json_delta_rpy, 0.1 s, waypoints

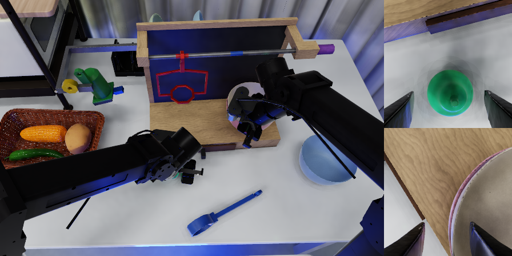R 385 -168 123, 30 26 -92, 87 -46 16, 36. L 291 29 43, 37 -6 -93, -17 -98 -1, 58. Camera -4 -4 699, 55 -4 -84, -3 -100 3

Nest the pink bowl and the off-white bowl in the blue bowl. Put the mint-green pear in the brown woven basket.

{"right": {"position": {"x": 7.8, "y": 4.2, "z": -11.4}, "rotation": {"roll": 0.0, "pitch": -0.6, "yaw": -0.6}}, "left": {"position": {"x": 7.5, "y": -3.7, "z": -18.7}, "rotation": {"roll": -0.7, "pitch": 0.2, "yaw": -0.6}}}
